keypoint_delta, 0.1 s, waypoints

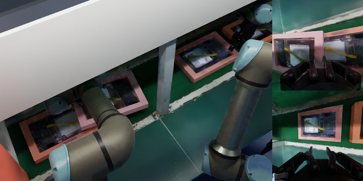R 499 1114 1020, -27 95 -16, 81 31 50, 57. L -274 1164 705, 28 95 11, -88 30 -37, 36. Camera 1275, 0 83 56, 100 0 0

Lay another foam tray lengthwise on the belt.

R500500500496498497503501502 L499498500534488514471509488
